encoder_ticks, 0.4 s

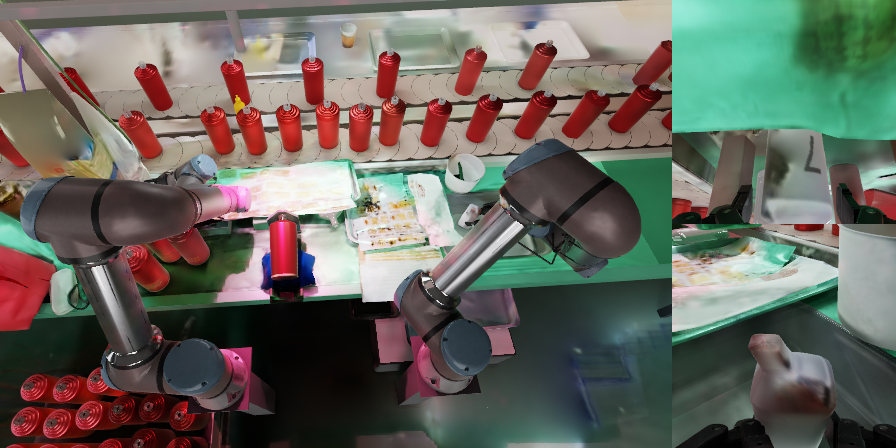R joints 29 -57 116 -119 -45 52, 486 -520 -32, 43 66 -62, 83 -56 -2, 46. L joints 82 -64 115 -134 -35 -98, 559 590 76, 4 83 -56, -100 5 0, 69. Camera -171 -8 1072, 52 -2 -86, -6 -100 -1
2382,1400,3372,695,1534,2639,46,2986,1325,3351,525,1651,931,69

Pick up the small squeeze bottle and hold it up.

2382,1381,3371,722,1536,2638,78,2981,1322,3352,546,1656,911,15
